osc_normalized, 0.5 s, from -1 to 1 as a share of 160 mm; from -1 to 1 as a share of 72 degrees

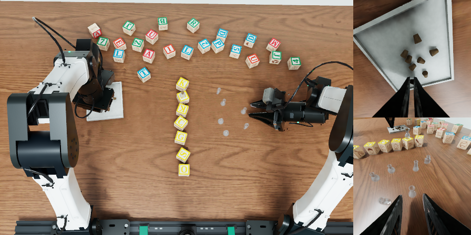R 349 -201 31, 21 88 -43, 97 -23 -1, 34. L 353 261 23, -6 0 -100, -25 -97 2, 9. Camera 20 42 877, 34 -1 -94, 0 -100 2

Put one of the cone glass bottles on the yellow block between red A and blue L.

[0.000, 0.000, 0.000, 0.000, 0.000, 0.000, 0.27, -0.047, 0.034, -0.060, 0.003, 0.006, 0.143, 0.89]
